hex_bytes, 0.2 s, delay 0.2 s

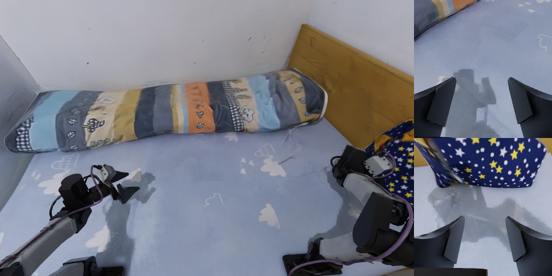R 661 670 383, 92 36 13, 12 5 -99, 71. L -322 670 373, 69 20 70, 71 2 -71, 87. Camera 812, 0 73 68, 100 0 0

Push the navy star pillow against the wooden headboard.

7FD8067FB7F98037FA30E800800800800800800000
